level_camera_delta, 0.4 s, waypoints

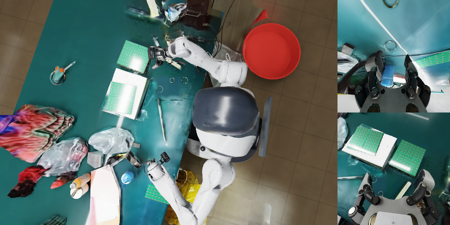R -121 1255 439, -80 60 -8, -11 -2 99, 121. L -112 1433 -281, -15 99 -4, 58 5 -81, 56. Camera 1505, 0 100 7, 100 0 0

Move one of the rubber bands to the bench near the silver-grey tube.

L477546504493510500499
